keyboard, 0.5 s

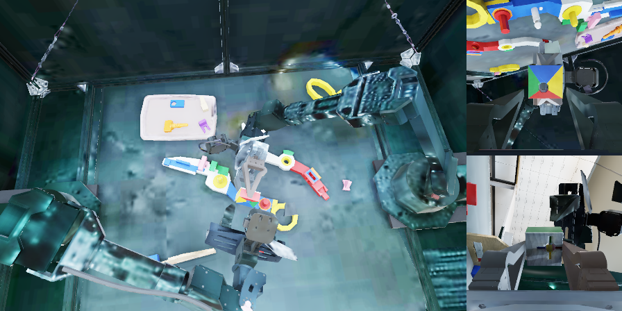R 26 652 164, -19 -15 -97, 24 -97 10, 43. L 26 631 128, 10 47 88, -95 -21 23, 54. Camera 795, -1 93 37, 100 1 0

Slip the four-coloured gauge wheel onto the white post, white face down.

R> x12 L> d1 f8 w14
